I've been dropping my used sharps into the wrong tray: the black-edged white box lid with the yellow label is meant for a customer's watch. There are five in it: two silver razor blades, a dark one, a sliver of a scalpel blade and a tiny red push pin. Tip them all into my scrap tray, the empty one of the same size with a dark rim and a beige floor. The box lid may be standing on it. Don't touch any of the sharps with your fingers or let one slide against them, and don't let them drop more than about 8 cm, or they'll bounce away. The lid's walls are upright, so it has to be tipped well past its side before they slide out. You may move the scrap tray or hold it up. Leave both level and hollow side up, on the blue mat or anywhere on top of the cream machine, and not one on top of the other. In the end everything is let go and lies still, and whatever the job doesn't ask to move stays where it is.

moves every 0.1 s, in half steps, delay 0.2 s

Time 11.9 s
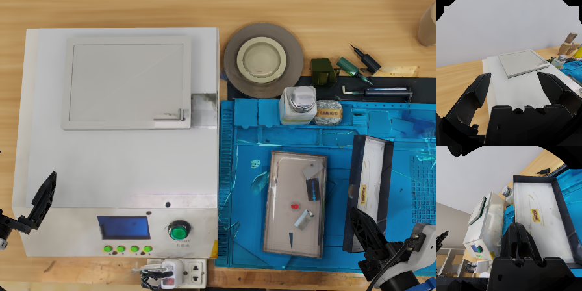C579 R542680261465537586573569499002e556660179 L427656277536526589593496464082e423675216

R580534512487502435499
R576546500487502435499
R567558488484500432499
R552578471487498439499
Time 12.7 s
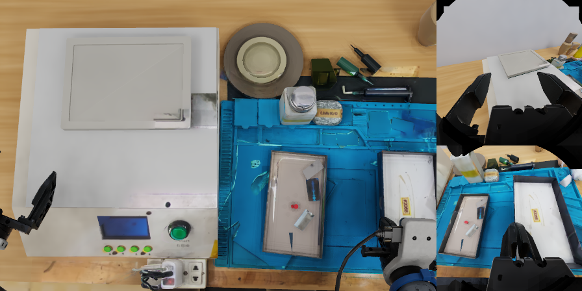C579 R557701257497566575600509496002e560658181 L427656277536526589593496464082e423675216

R513536499502500494499
R512518504
R512514501
R510510500500502497518
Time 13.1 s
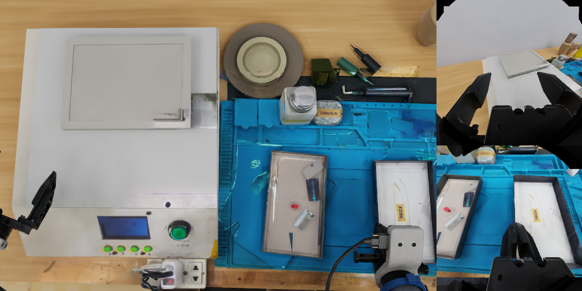C579 R558709255499566575600503498002e557662180 L427656277536526589593496464082e423675216

R510506500500502497518
R512502501501502496513
R512496504
R512496504
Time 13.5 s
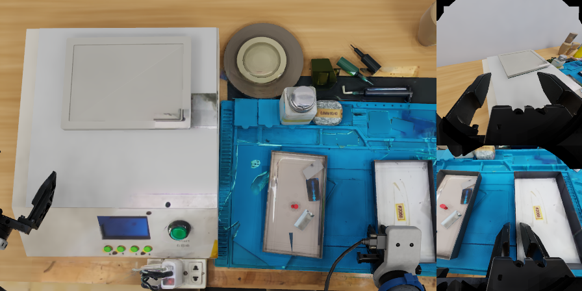C579 R558711255499567574600504499018e556662180 L427656277536526589593496464082e423675216

R512496504
R512496504
R509490504
R506486502
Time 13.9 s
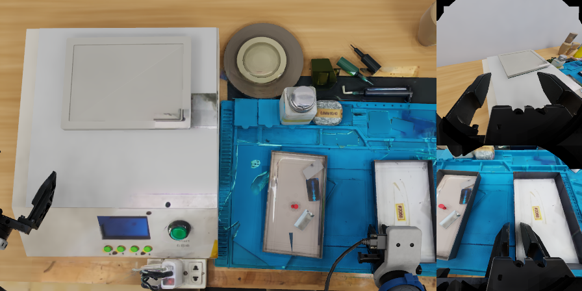C579 R558711255500566575600502498019e556662180 L427656277536526589593496464082e423675216

R500466500
R498450499
R497436500499500502526
R496432502500500503526e521450498
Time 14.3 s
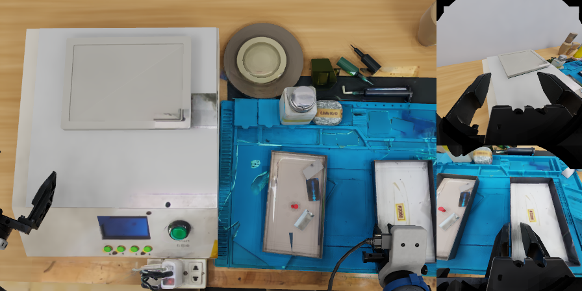C579 R560708255501566575600500498019e557660180 L427656277536526589593496464082e423675216

R494444501500500503515e518452498
R496456502
R498472503
R499488502
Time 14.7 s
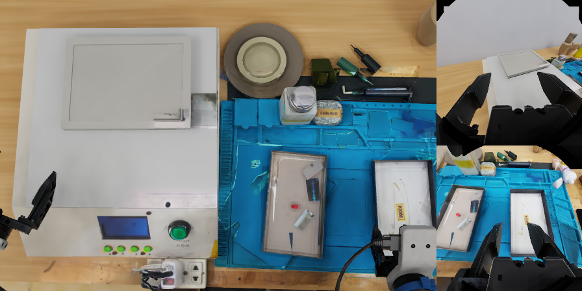C579 R559698255501567575600501498044e560653179 L427656277536526589593496464082e423675216

hold
hold
hold
hold
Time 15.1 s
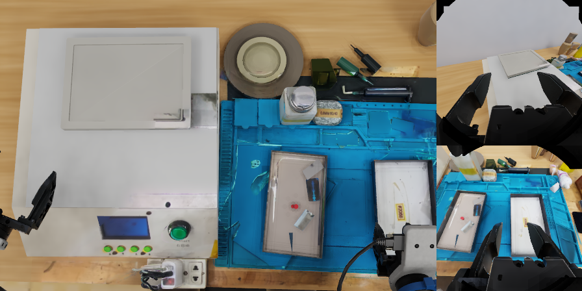C579 R559695255501566576600501498044e560652179 L427656277536526589593496464082e423675216

hold
hold
hold
hold
hold
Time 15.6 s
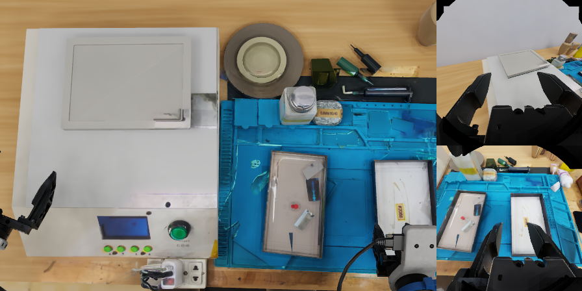C579 R559695255501566575600502498044e560652179 L427656277536526589593496464082e423675216

hold
hold
hold
hold
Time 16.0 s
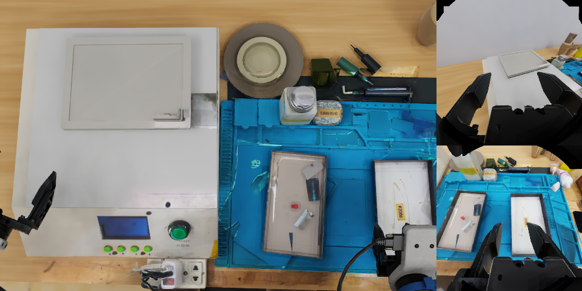C579 R559695255501566575600502498044e560652179 L427656277536526589593496464082e423675216

done
